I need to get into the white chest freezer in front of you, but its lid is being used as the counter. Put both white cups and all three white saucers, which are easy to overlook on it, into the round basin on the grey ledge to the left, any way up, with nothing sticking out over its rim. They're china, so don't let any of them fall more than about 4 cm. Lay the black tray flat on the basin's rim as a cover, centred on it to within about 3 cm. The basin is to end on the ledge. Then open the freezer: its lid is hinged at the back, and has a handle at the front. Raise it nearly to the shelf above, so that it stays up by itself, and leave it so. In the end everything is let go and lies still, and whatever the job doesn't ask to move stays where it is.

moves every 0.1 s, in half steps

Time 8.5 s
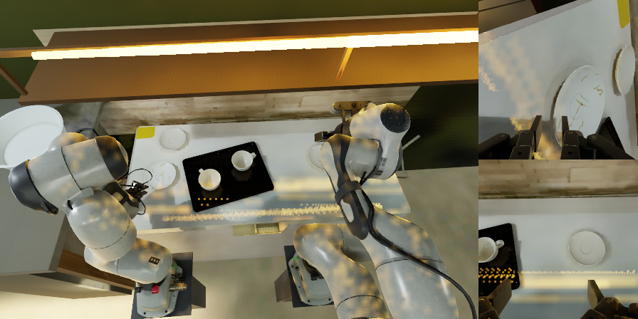C559 R580692387495588548600502507088e573646236 L386780377527570566527429565026e409624315

L522482498
L518482500
L514482502
L514482502
L512482501
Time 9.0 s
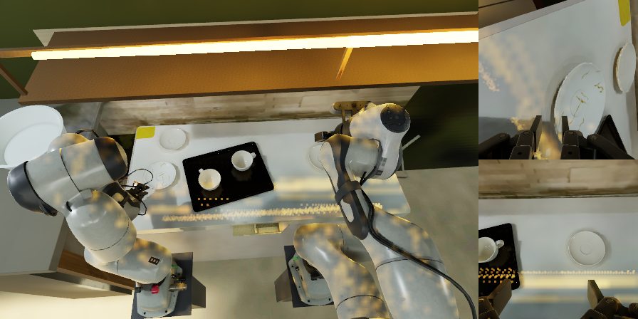C559 R580692387495588548600502507088e573646236 L388780376527571565527429565026e409623313

L512482503
L510484505
L504488504
L500494502
L496500500
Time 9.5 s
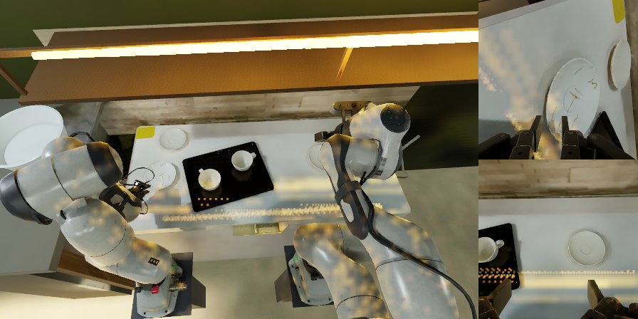C559 R580692387495588548600502507088e573646236 L390778377527570566527429564026e408622309

L494504499
L494504499
L496504500
L498504502
L500504502
L500504502
L498504502
L498504500
L498504500
L503518512
L507532525
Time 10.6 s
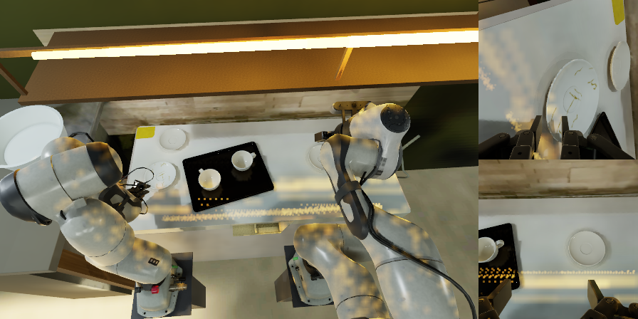C559 R580692387495588548600502507088e573646236 L389777377527570566527428564026e408622309

L512548536
L516562542
L514564538496504504500
L513560532494506503500
L509546527496504504500
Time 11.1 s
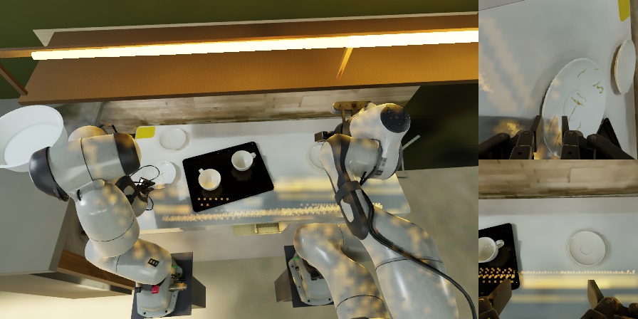C559 R580692387495588548600502507088e573646236 L392784383527570566526428565026e414627323

L507530525
L508518521500500500474
L508512517500500500474
L507508511500500500474
L505508509500500500490
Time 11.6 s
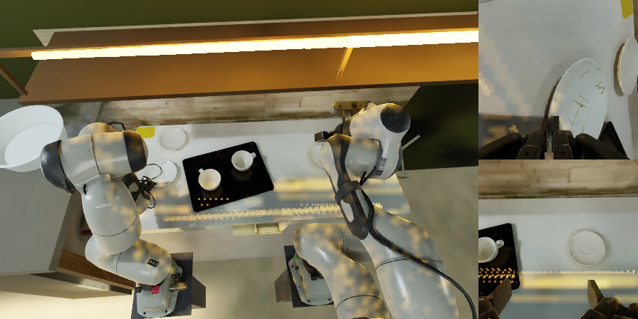C559 R580692387495588548600502507088e573646236 L393786386527570566527429565007e416629327

L504480504498500500493
L504452502498500500493
L504422500498500500493
L504396498
L504408498
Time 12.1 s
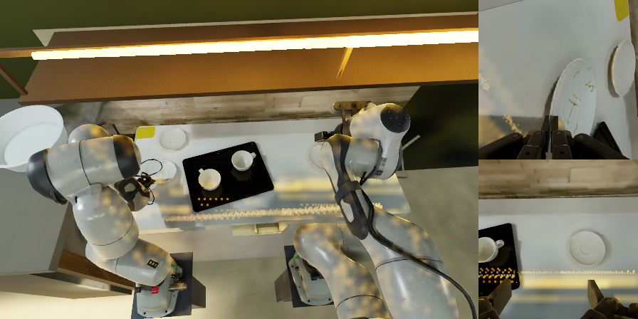C559 R580692387495588548600502507088e573646236 L392779388526573564528431567005e414625319

L507432493506500497495
L513458487507502495495
L513478487504502496495
L511486489
L509484495
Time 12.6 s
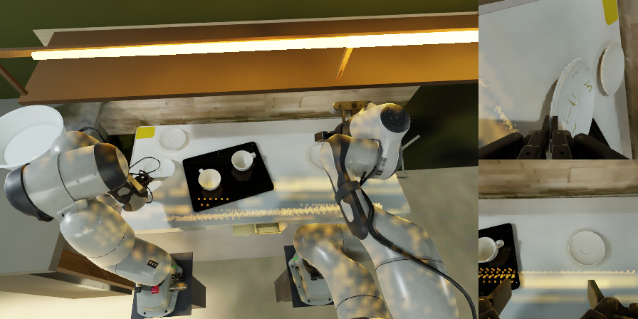C559 R580692387495588548600502507088e573646236 L392774387526571565526430566004e411622309

L506484497
L504484498
L502486500
L500492500
L496496500
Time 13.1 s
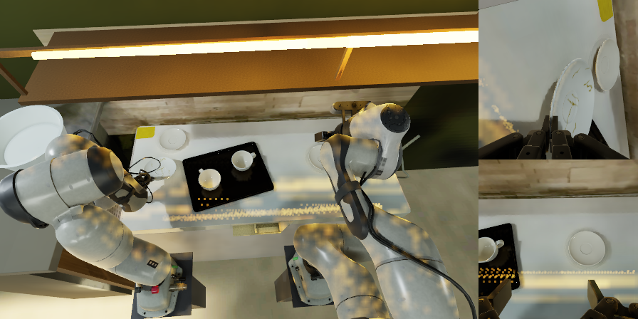C559 R580692387495588548600502507088e573646236 L394772387527570566527429565004e410621306

L494500499
L494504499
L494504499
L498504500
L498504500
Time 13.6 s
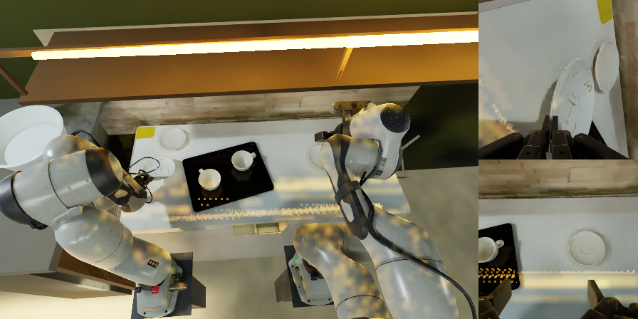C559 R580692387495588548600502507088e573646236 L393772387527570566526429565004e409621305

hold
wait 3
L497500506e502500504
L488486517500500496495e496500496
L470464533505498494495e492498485
L449434557507494491495e485494468
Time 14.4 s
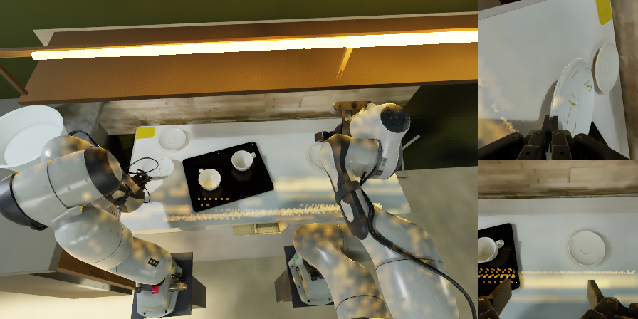C559 R580692387495588548600502507088e573646236 L390771388528570566527429565004e409621304

L425402574511488487495e481492450
L402370584515486488495e481490432
L379342579517482490495e487488416
L356318567517480494495e498488405
L336300548514478500495e511490401
